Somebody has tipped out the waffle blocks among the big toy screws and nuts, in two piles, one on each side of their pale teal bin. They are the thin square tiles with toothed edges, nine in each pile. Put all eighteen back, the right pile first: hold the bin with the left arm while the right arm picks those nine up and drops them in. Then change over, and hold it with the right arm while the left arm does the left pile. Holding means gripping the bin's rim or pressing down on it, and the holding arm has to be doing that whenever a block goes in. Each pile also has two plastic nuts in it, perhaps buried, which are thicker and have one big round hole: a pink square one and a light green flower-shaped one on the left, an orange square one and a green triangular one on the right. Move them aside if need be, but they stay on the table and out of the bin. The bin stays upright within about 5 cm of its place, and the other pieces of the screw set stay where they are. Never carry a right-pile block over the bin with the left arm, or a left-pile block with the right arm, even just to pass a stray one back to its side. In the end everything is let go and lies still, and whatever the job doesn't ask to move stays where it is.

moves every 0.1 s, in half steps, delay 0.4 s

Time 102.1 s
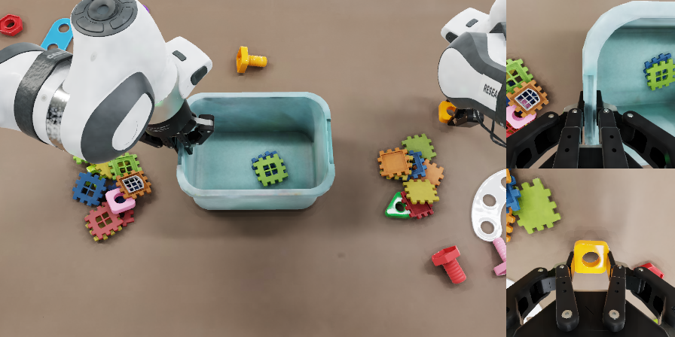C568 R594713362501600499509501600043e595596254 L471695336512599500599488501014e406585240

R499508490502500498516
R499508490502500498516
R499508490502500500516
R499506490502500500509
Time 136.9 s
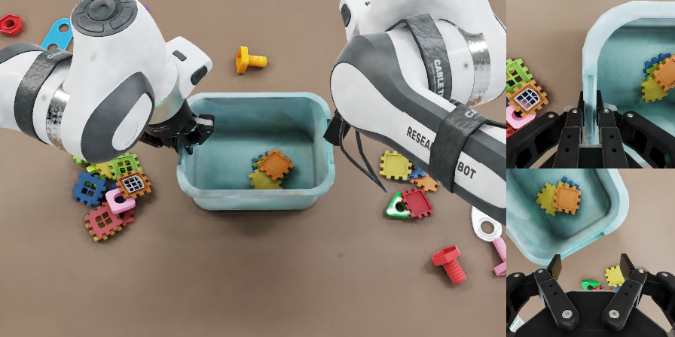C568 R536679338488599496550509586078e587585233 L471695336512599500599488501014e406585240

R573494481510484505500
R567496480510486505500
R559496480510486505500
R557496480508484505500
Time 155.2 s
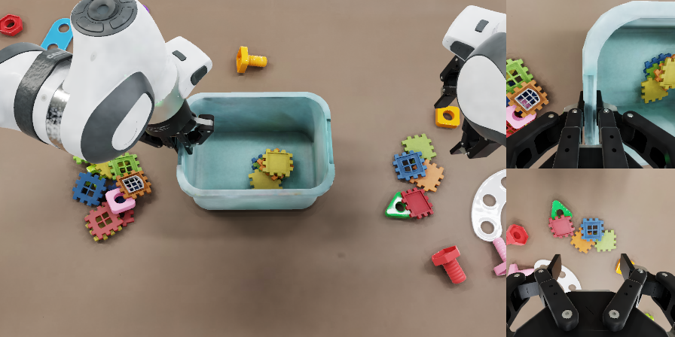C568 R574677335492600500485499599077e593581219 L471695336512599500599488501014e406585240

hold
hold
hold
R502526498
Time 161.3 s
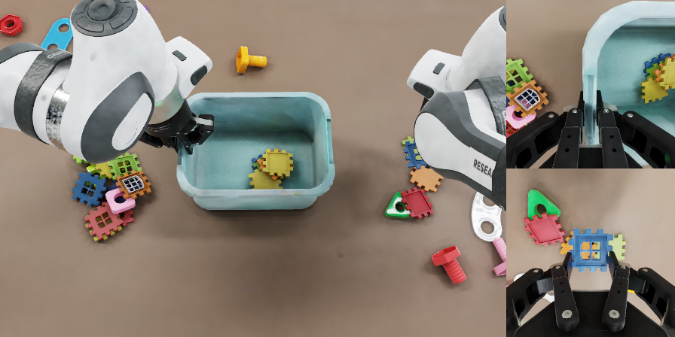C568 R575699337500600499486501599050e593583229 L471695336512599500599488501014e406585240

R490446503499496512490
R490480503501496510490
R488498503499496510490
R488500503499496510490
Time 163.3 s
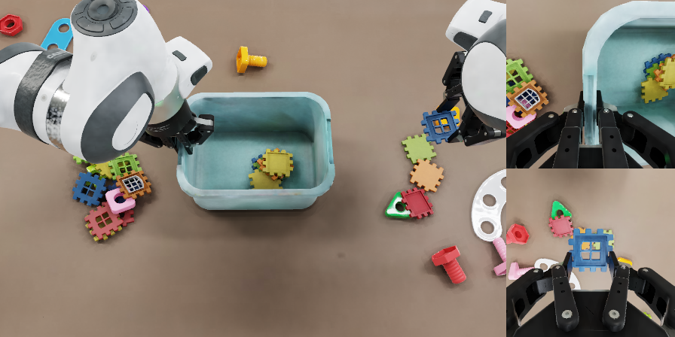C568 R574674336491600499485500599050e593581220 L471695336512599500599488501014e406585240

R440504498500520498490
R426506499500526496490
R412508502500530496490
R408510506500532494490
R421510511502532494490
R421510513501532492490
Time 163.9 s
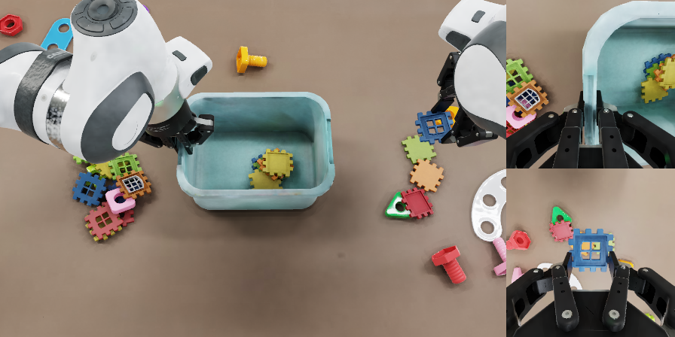C568 R570675336491600499489500599050e593581220 L471695336512599500599488501014e406585240

R421512515501534490490
R427510517503530490490
R421510517503530492490
R417510515503532492490
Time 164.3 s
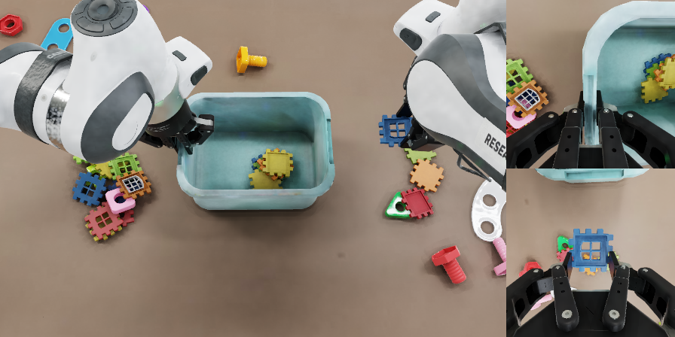C568 R556675334491600497505503600050e591581222 L471695336512599500599488501014e406585240

R425510515503530492490
R421510515503532492490
R417510515503534492490
R423508515503530492490
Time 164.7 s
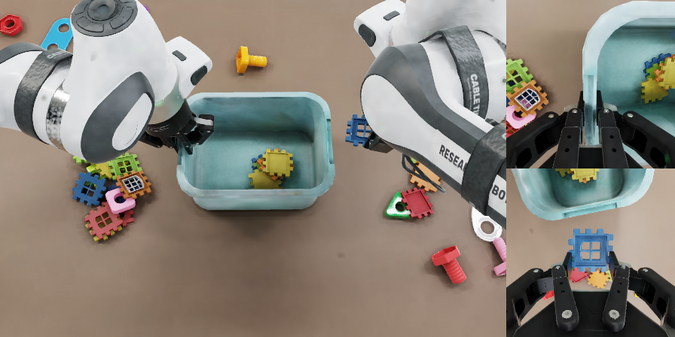C568 R543676334493600497520504598050e589583226 L471695336512599500599488501014e406585240

R419510515503530492490
R415514513503532492490
R423514511501530492490
R431534510501526492490
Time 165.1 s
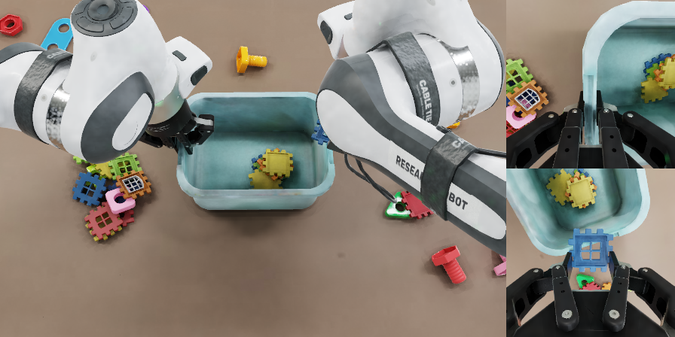C568 R530677334495600498536504593050e586584230 L471695336512599500599488501014e406585240

R439552512502520494490
R453556513504516494490
R467572514504510496490
R479582517506506498490
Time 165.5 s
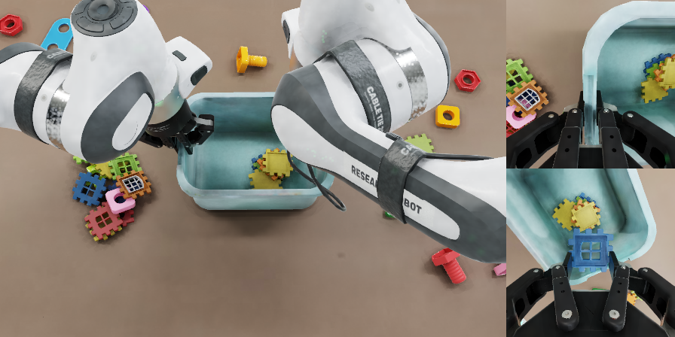C568 R518680334497600498550503587050e582587236 L471695336512599500599488501014e406585240

R489578517508504499490
R495564512508502499490
R498546506508502498490
R502524504508502498520
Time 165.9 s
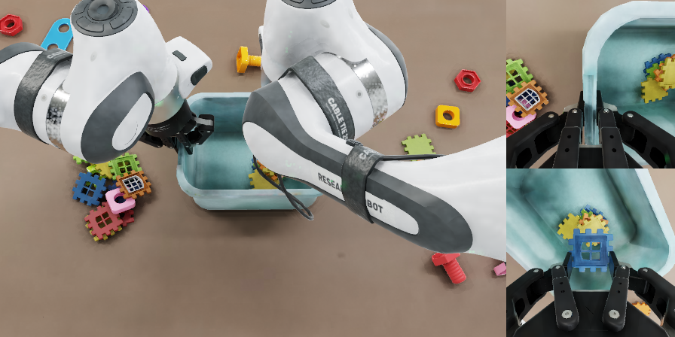C568 R511689334499600496556504583050e579590242 L471695336512599500599488501014e406585240

R502510504510502497520
R502460504510500497520
R502418504510500497511
R522386505508508499500
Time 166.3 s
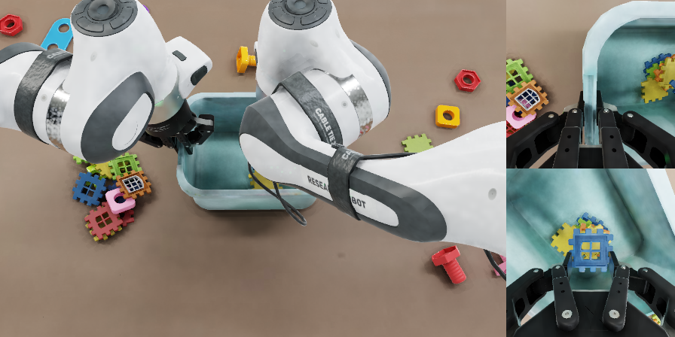C568 R510699335499600495557504582050e578593246 L471695336512599500599488501014e406585240

R544366501508516501500
R570392500506524506508
R590426498502528508508
R596462496501528508507
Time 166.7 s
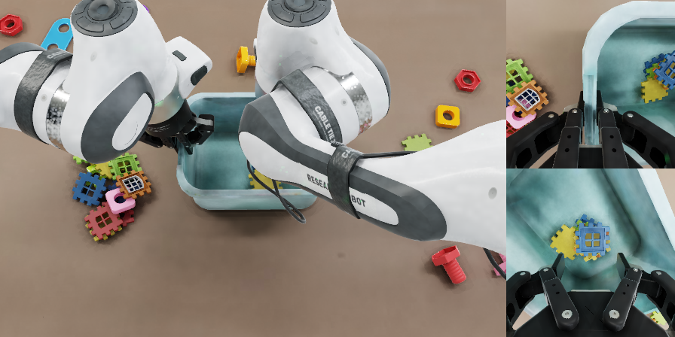C568 R510695336499600496557503582070e578593245 L471695336512599500599488501014e406585240

R602486492501528508500
R602498490501528508500
R593498488502526508500
R594494492504526508500
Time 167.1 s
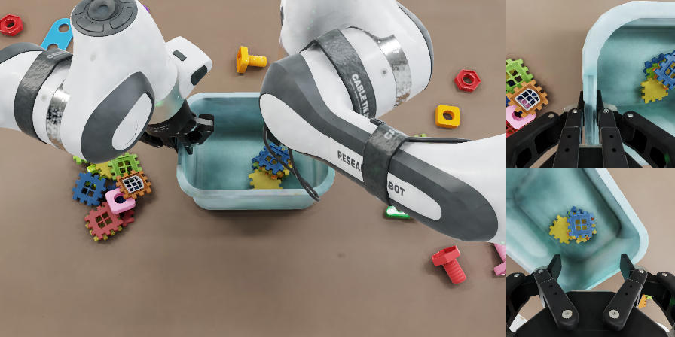C568 R518680339496600499564503576078e581589240 L471695336512599500599488501014e406585240

R596492492505526510500
R592492492505526510500
R594492492505526510500
R596494494505526510500
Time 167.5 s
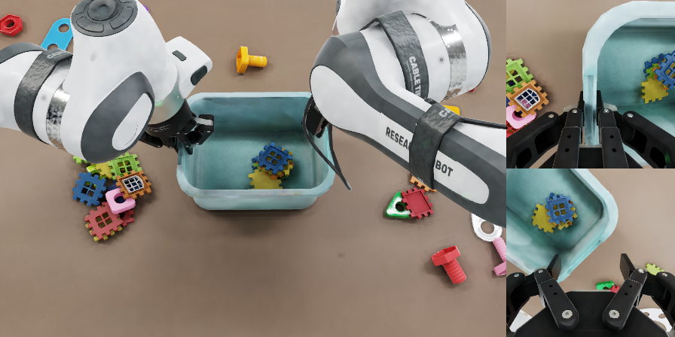C568 R532679341493600497574508566078e586587236 L471695336512599500599488501014e406585240

R590494492504524508500
R594494494504524508500
R594494494503524510500
R588494494503524510500
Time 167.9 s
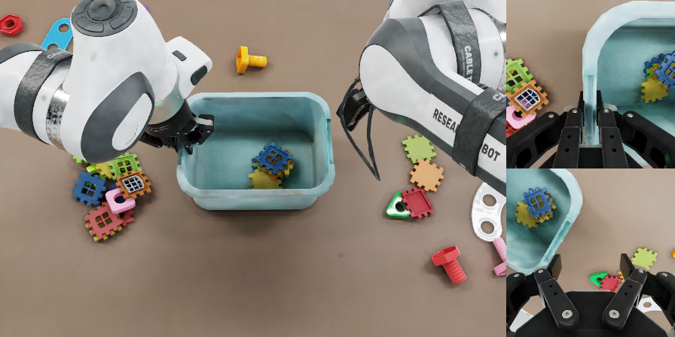C568 R545679342488599496583512555078e589585233 L471695336512599500599488501014e406585240

R592494494503524510500
R590494492502524508500
R584492491501522508500
R559492486502516506500
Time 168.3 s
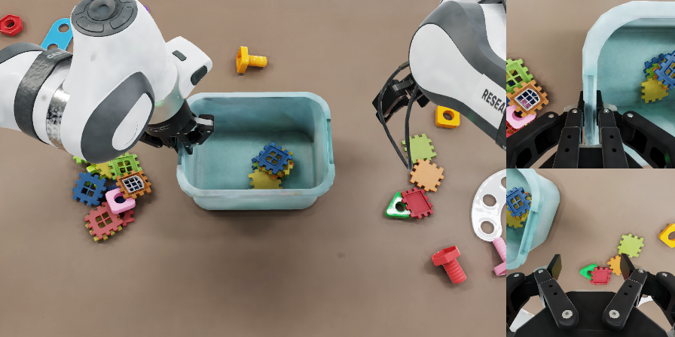C568 R559678344484599497589516544078e592584231 L471695336512599500599488501014e406585240

R549492483500512506500
R541492481500510504500
R539492480500510504500
R537492482500510504500
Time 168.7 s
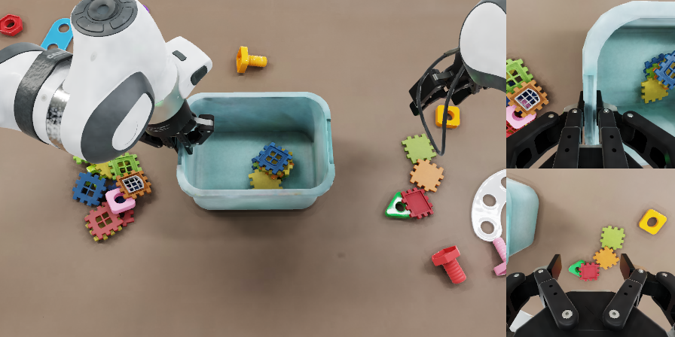C568 R572678346480598498593520532078e594584231 L471695336512599500599488501014e406585240

R533492482500508504500
R527492482500508504500
R523492483502506504500
R523492485502506504500
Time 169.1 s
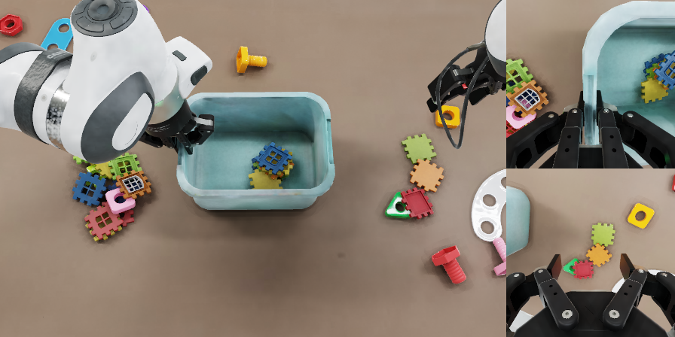C568 R578678347478598498594521526078e595584231 L471695336512599500599488501014e406585240

R523492485502506502500
R519492483
R513492483
R507492482
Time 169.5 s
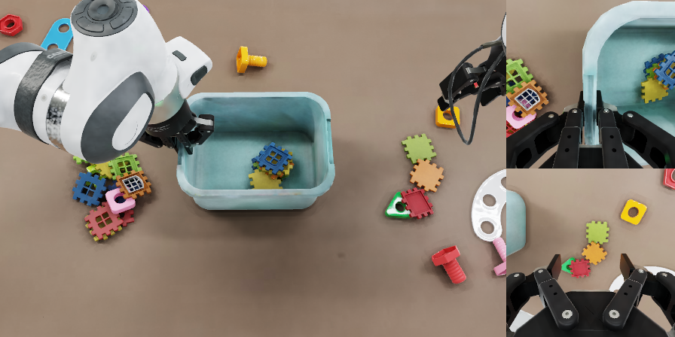C568 R582678347477597499595523522078e596584231 L471695336512599500599488501014e406585240

R505492482
R505492482
R505492482
R505492482
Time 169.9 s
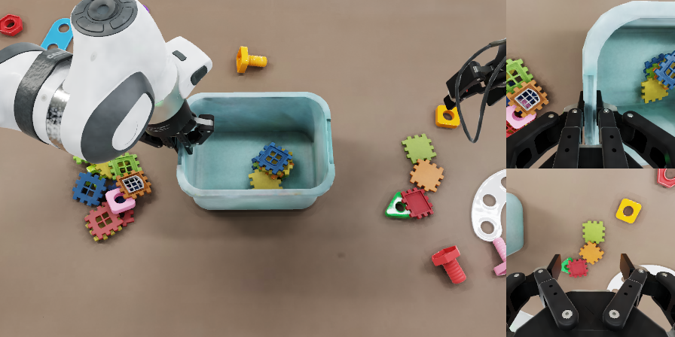C568 R584678347477597499595523521078e597584231 L471695336512599500599488501014e406585240

R503494484
R499498488
R498500494
R496502500
R496504506
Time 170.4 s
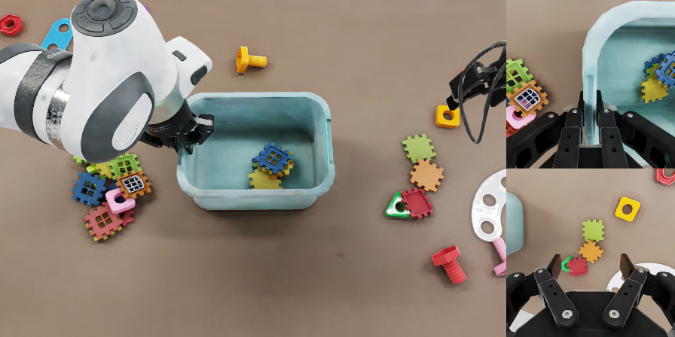C568 R585677346476597499595523520078e597583230 L471695336512599500599488501014e406585240

R499504508
R501504510
R503504510
R501504510
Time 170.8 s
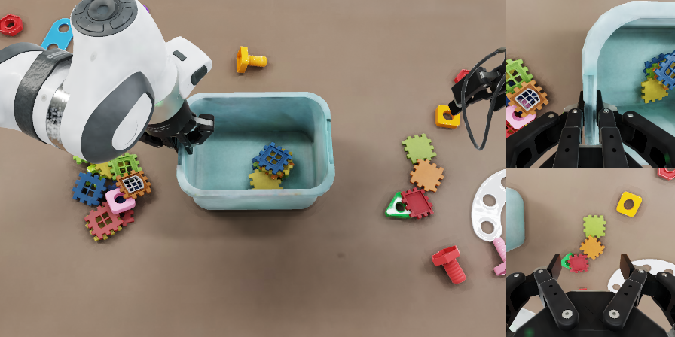C568 R585677344476597499595523520078e597583227 L471695336512599500599488501014e406585240

R501504508
R498504506
R498504506
R498504504
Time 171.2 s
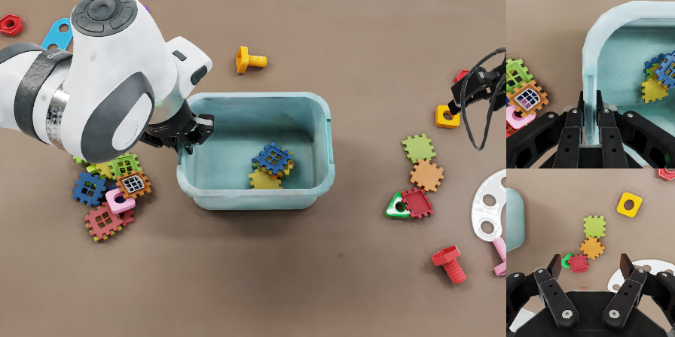C568 R585676344476597500595523521078e597583227 L471695336512599500599488501014e406585240

R500504504
R500502504
hold
hold
R500496502
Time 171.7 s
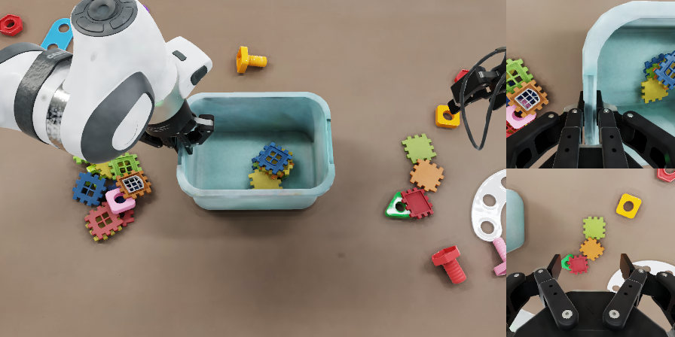C568 R585677345476597500595523521078e597583228 L471695336512599500599488501014e406585240

R500496502
R492524502500500494500
R484550503499500488500
R478576501499500480500
R478596495498502474500
R477602491498502470500
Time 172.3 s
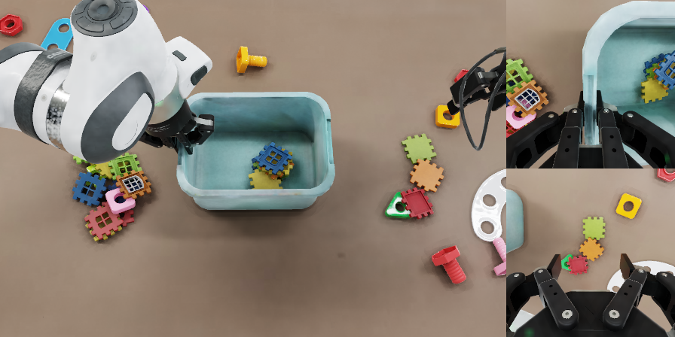C568 R585677345476597500595523521078e597583228 L471695336512599500599488501014e406585240

R479600489498502470500
R485594489498502470500
R491592491500502470500
R498592492501502478500
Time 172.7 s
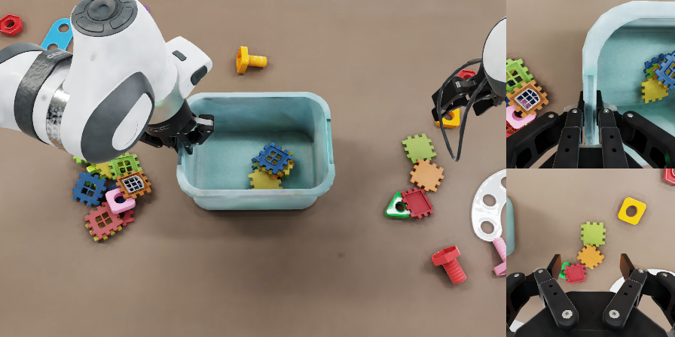C568 R581687346482598500596517522078e596584232 L471695336512599500599488501014e406585240

R500594494501502484500
R506582494501502490500
R508568496501504490500
R510552495501504492500
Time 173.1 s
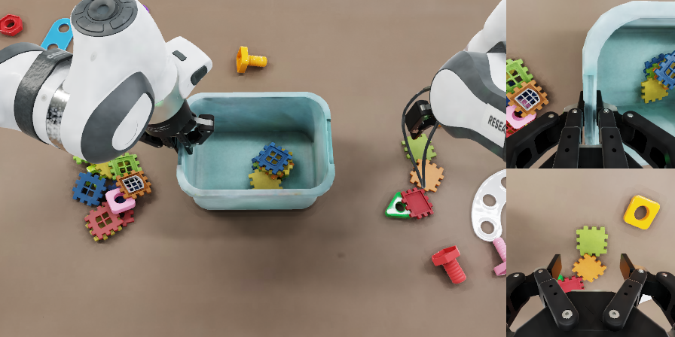C568 R577701345494600499597506522078e594586238 L471695336512599500599488501014e406585240

R508542494501502492500
R508526496501502492500
R508514496501502492500
R508502498501502492494
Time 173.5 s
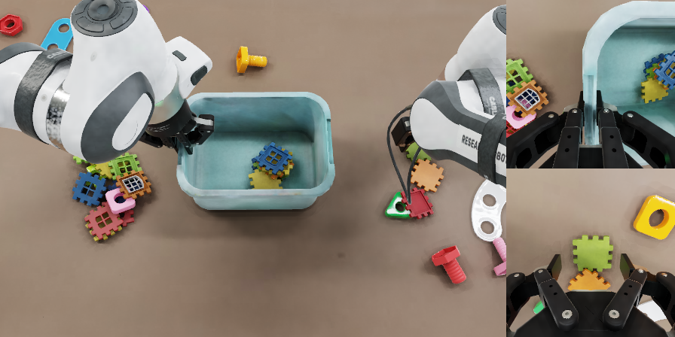C568 R577714345496600499598504521078e593589243 L471695336512599500599488501014e406585240

R508496501501502492494
R508496501501502492494
R508496499501502492500
R508498499501502492494
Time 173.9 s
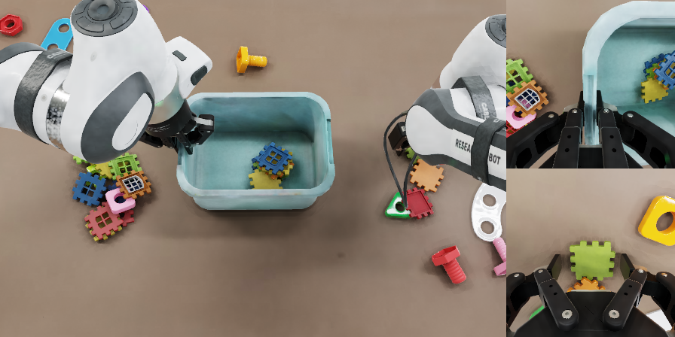C568 R577718346496600499598504521077e593590245 L471695336512599500599488501014e406585240

R508496499501502492494
R508498499501502492489
R508496496501502492494
R508496496499502492470
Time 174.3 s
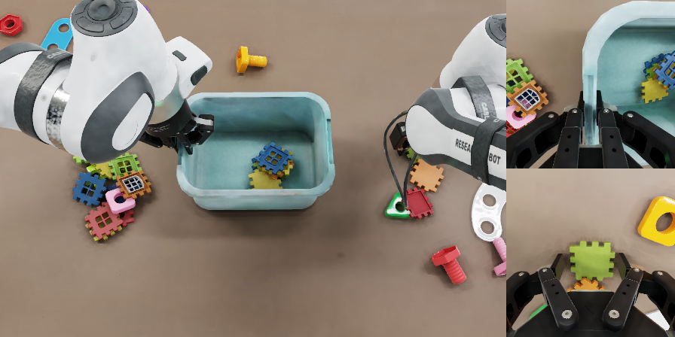C568 R577718346496600499598504521071e593590246 L471695336512599500599488501014e406585240

R508498494499502492475
R508498494499502492477
R507498488498502492486
R507488488498502492486
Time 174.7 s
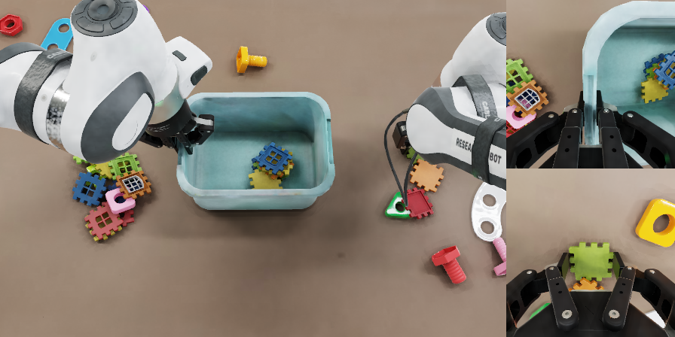C568 R577717346496600500598504521060e593590245 L471695336512599500599488501014e406585240

R507478488498502492486
R509438487498502494490
R511398485498502496490
R517362485498502502490
R523344481499502510490
R527340478499500514490
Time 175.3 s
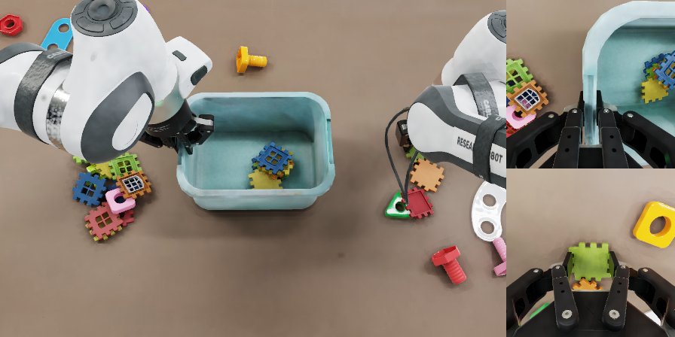C568 R577716347496600500598503521050e594590245 L471695336512599500599488501014e406585240

R529346476499498516490
R527354476499498516490
R525358476497500518490
R519400479497500512490
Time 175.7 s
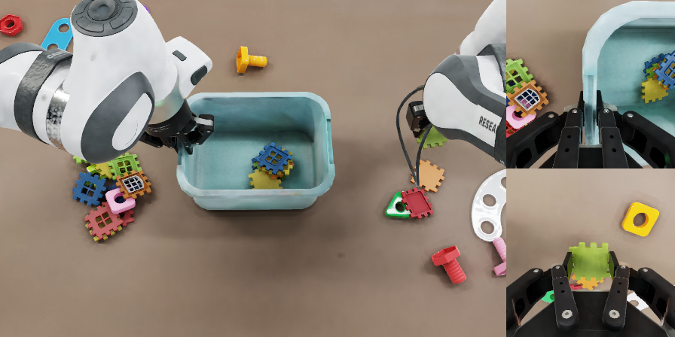C568 R578700348493600500598506520050e594587239 L471695336512599500599488501014e406585240

R513442481496500506490
R507476484
R501494482
R501498482
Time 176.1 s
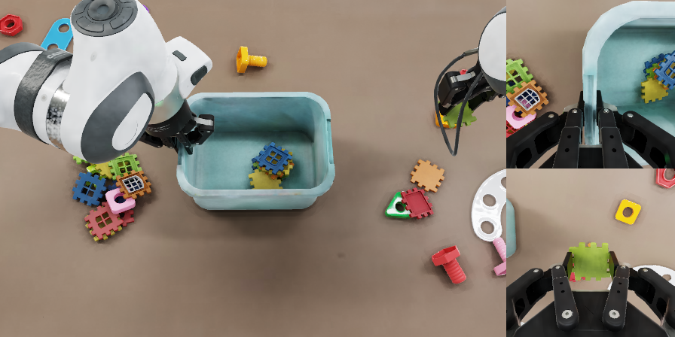C568 R581678347484599501597515520050e595584230 L471695336512599500599488501014e406585240

R501496484
R501496486
R501494490
R502494494
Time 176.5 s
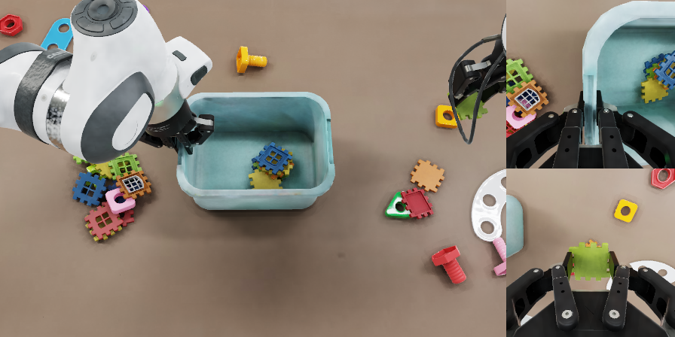C568 R583674347482598501596517520050e596583228 L471695336512599500599488501014e406585240

R500494494
R500494496
R500496496
hold
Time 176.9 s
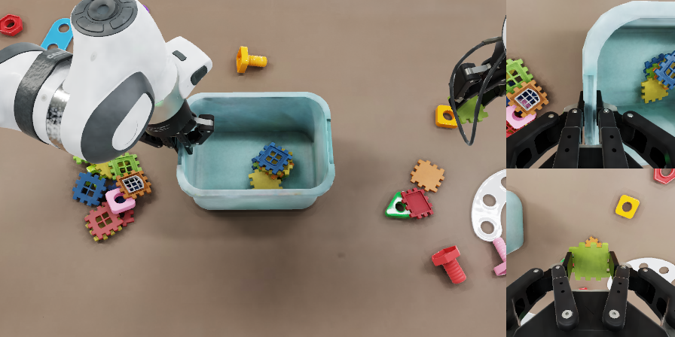C568 R583674345482598499596518520050e596583228 L471695336512599500599488501014e406585240

hold
hold
hold
hold
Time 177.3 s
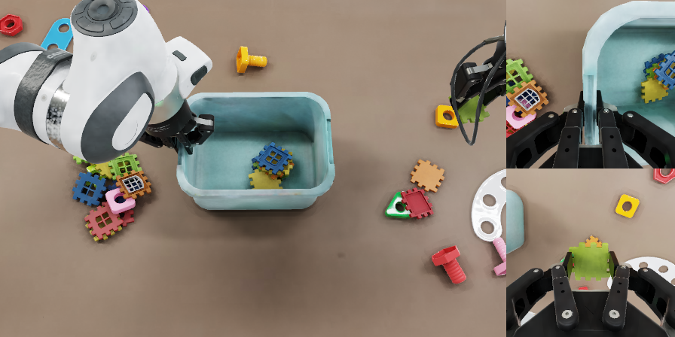C568 R583673345482598499596517520050e596583228 L471695336512599500599488501014e406585240

hold
hold
hold
hold
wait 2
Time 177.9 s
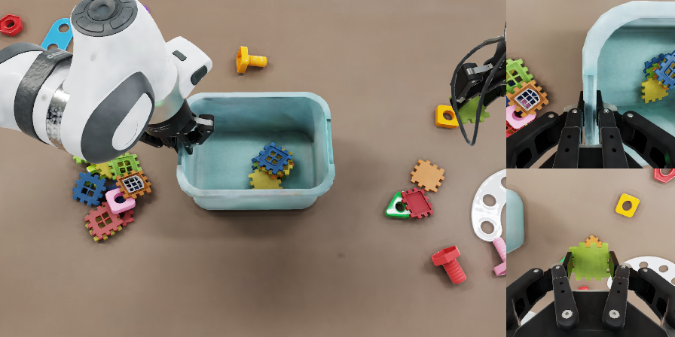C568 R583673345482598499596518520050e596583228 L471695336512599500599488501014e406585240

R470500498500504498490
R442502496500508496490
R423504493500512494490
R409506492499516492490
R407506492499518490490
R417506493501518488490
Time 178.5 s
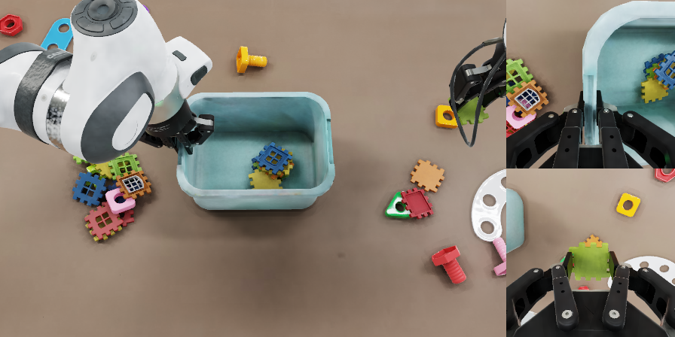C568 R581673344482598499596518520050e595583227 L471695336512599500599488501014e406585240

R422508495501518486490
R424508497501518486490
R428510499501518486490
R424510501503518486490
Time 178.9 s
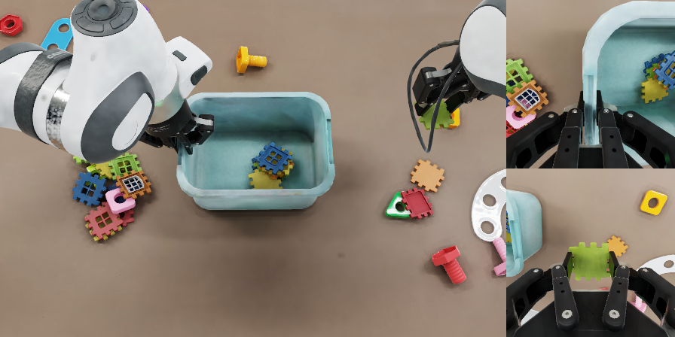C568 R567674342483598498597518514050e593583227 L471695336512599500599488501014e406585240

R420512503503518486490
R424514507503518488490
R419514511501518488490
R415516515501518488490
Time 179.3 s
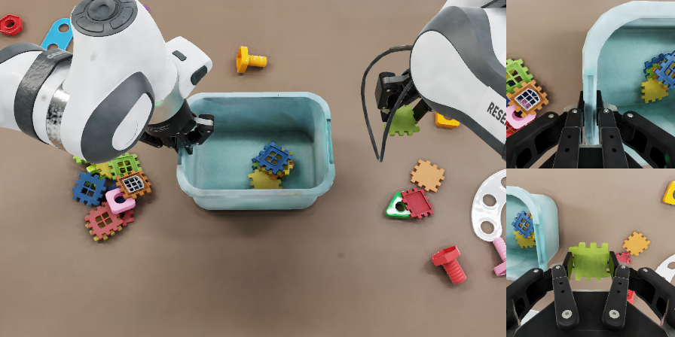C568 R554674339486599498599514507050e591583227 L471695336512599500599488501014e406585240

R417516521501516488490
R411516524501518488490
R407516526501518488490
R411514526501518488490
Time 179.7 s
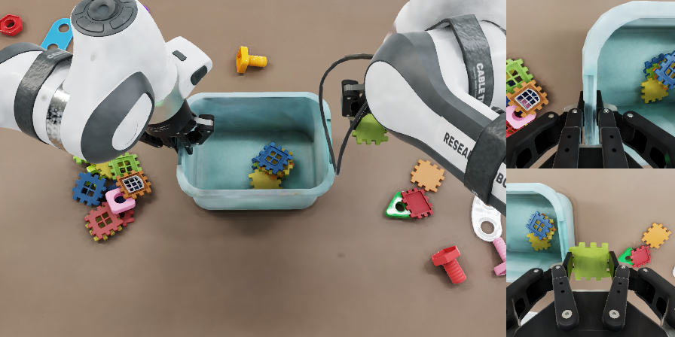C568 R542675336490599498599510499050e589583227 L471695336512599500599488501014e406585240

R407514524501518488490
R407516522501518488490
R413516519499516488490
R419536521499514490490
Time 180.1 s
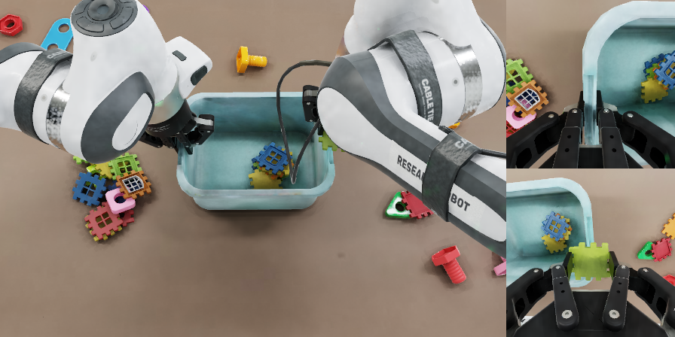C568 R529676334493600499599507491050e586584229 L471695336512599500599488501014e406585240

R427554523499510492490
R439562524499508492490
R456578529502506494490
R468590532504506496490
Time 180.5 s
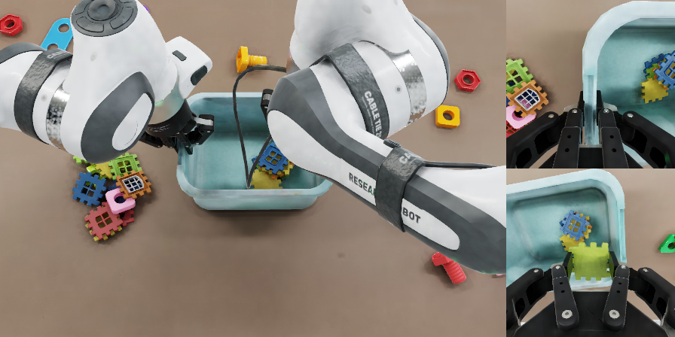C568 R516678333497600499599503485050e582586234 L471695336512599500599488501014e406585240

R478590533504504498490
R486576529504504498490
R492558525506504498490
R493536522506504498520
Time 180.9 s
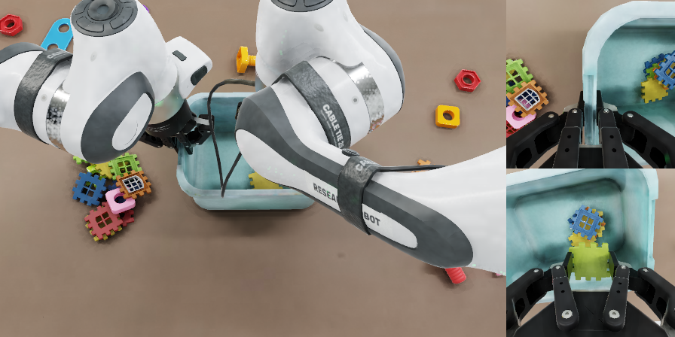C568 R509686331499600497598501482050e578589239 L471695336512599500599488501014e406585240

R495520520506504496520
R497470520506504496520
R497426520506504496511
R519394519506508498500
